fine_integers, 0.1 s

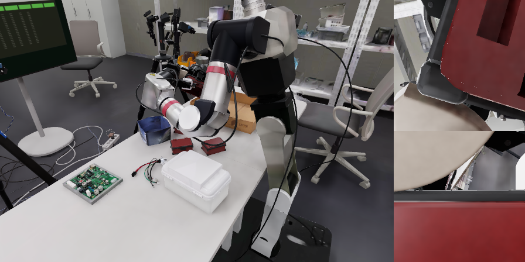R 255 33 328, -40 91 -1, 48 20 -86, 73. L 327 85 386, 28 -96 -6, 16 11 -98, 45. Camera -332 924 745, 46 -71 -53, -84 -54 0
25462,3340,32775,-14070,-7297,-975,7302,32739,8496,38581,-1045,20822,-19077,4532

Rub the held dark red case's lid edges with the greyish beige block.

25544,3400,32802,-14071,-7314,-988,3206,32773,8527,38458,-1002,20868,-19083,0
